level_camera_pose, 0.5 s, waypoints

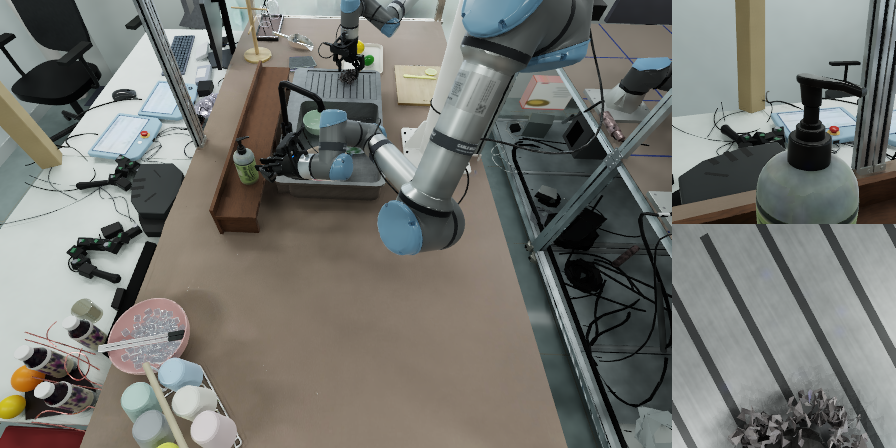R 62 889 1491, 0 100 1, -86 0 51, 87. L -240 799 809, -86 34 38, 40 0 91, 30. Camera 1003, 0 81 58, 100 -1 0
R516722623500600501414500551087 L440700452414534538540500591030

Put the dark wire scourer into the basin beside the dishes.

R516725623500600501414500551088
